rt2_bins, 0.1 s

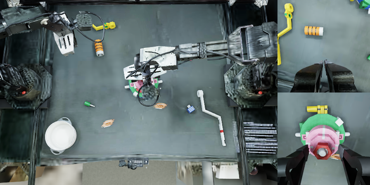R 15 -25 109, -1 -2 -100, 15 -99 2, 58. L 126 242 174, 6 -19 -98, -96 -27 -1, 0. Camera -264 -1 990, 24 0 -97, -1 -100 0

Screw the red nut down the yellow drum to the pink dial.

0 128 128 128 128 128 161 34 128 128 128 128 128 128 255
